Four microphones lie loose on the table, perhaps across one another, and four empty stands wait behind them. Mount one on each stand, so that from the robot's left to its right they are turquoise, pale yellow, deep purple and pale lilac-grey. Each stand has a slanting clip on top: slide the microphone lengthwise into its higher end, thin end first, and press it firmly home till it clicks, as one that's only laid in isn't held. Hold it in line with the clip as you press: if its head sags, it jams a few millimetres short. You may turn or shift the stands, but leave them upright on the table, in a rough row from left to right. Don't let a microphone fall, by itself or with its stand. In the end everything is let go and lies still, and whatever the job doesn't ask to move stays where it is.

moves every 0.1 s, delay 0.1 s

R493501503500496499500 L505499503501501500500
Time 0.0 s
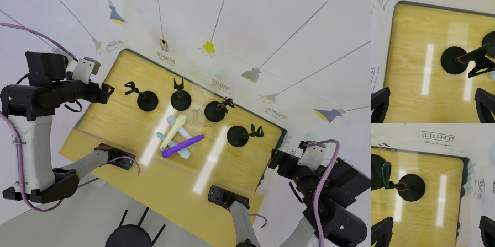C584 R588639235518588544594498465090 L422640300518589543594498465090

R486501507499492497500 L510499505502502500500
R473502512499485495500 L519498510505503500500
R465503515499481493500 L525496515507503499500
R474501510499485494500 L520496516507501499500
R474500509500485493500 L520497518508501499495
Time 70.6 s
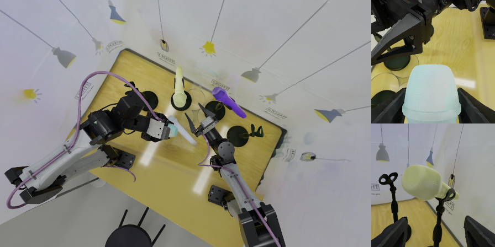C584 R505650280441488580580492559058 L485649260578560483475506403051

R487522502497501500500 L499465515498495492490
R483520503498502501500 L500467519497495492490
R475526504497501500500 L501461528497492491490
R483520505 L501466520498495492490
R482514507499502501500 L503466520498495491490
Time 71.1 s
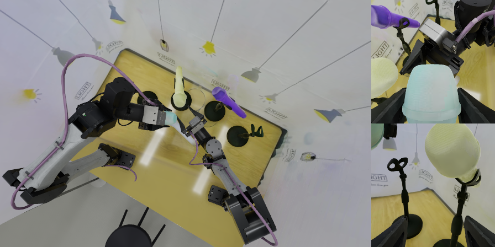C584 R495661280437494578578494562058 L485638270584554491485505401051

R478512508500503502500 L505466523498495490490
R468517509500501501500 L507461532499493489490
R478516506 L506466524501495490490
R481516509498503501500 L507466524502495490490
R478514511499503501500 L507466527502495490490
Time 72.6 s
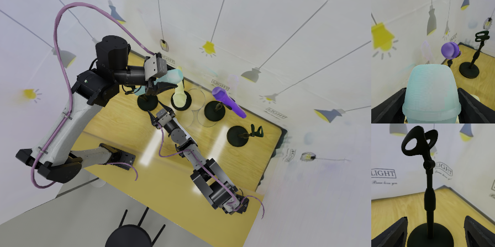C584 R462674289435495576576497565058 L492625301592538508510497401051

R491520506496502499500 L498477515505499493490
R493519505496502499500 L498477513505499493490
R495519505496502499500 L498478512505499494490
R496518505496502499500 L497478511505499494490
R495518505496502499500 L497478511505500494490
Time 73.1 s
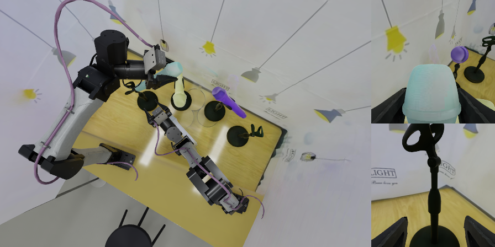C584 R458676291435496576576498565058 L492624306593535511513497401051

R496518504496501499500 L497478510506500494490
R498517503496501499500 L498479507506500495490
R501516502497502499500 L498480504506500495490
R502515502497502499500 L498480502505501496490
R502515502497501499500 L498481502505501496490
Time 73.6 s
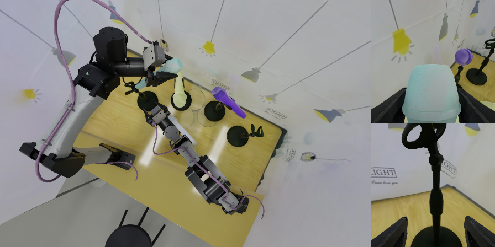C584 R456677291435496576576499565058 L491623309593534512514497401051

R502514502497501499500 L498481502505501496490
R502512501 L497482502505501496490
R502507501 L497484501504500497490
R502503501 L498488501503500498490
L499493499
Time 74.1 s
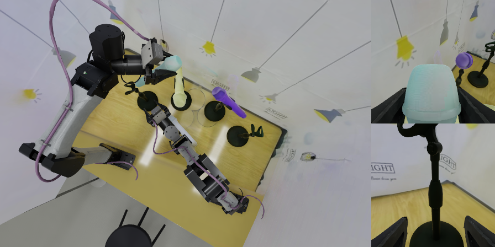C584 R456680292436499577577500564058 L491620310594531513514499401051

L499496499
hold
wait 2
R491503512 L498500499
R483504520 L497501498501500501490
R480504524 L496501498
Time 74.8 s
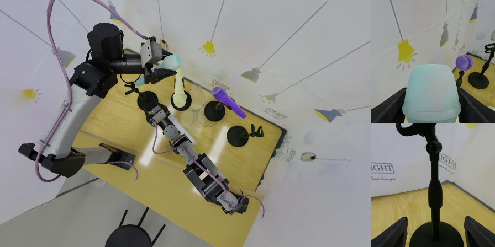C584 R455680293436498577577500564058 L491619310594530513513500401051

R482504521 L494504497
R486503518 L492506496
R487503515 L490508495
R490503513 L491509494
R491503510 L493508494
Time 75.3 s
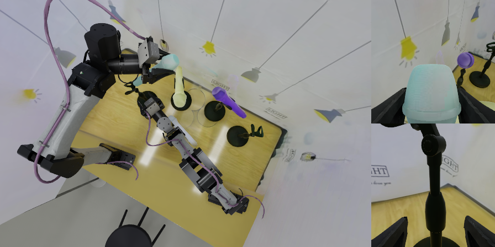C584 R448682301436498577577500564058 L489620310594531514514500401051

R493503509 L495507494
R494501508 L497505495
R494501508 L498504495
R494500508 L499503495
R494500507 L499503495
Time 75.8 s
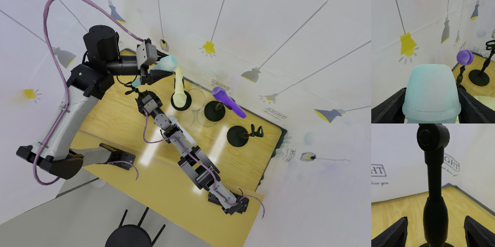C584 R446683305436499577577500564058 L487621310594531513514500401051

R496500505 L499503496
R498500503 L499502497
R499499502 L499502498
R499498502 L499502499
R499498501 L500501499
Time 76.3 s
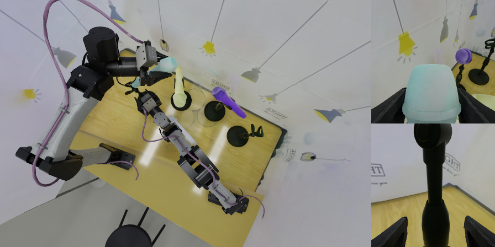C584 R445683306436499577577500564058 L487622309594531513513501401051

R499498501
R499498501
hold
hold
hold
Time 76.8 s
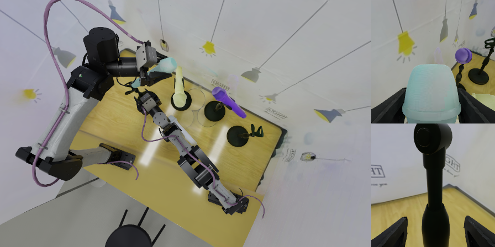C584 R445683306436499577577500564058 L487622309594531513513501401051

hold
hold
R500500500500500500460
R500500500500500500460
R500500500500500500460
R500500500501500500476
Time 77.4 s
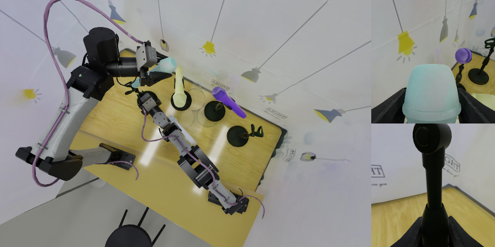C584 R445683306436499577577500564024 L487622309594531513513501401051

R500500500500500500476
R500500500500500500476
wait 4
L498502500500500501490
L496505499
L493507499
L490510498
L489511499
L490512499
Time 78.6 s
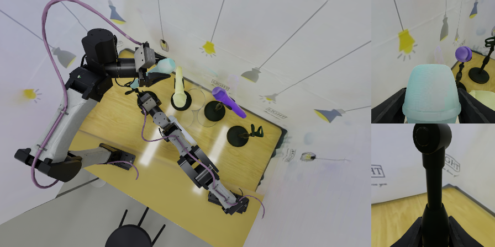C584 R445683306436499577577500564024 L485623308594531514514501401051

L492510499
L492510498
L492509498
L492509498
L492508499
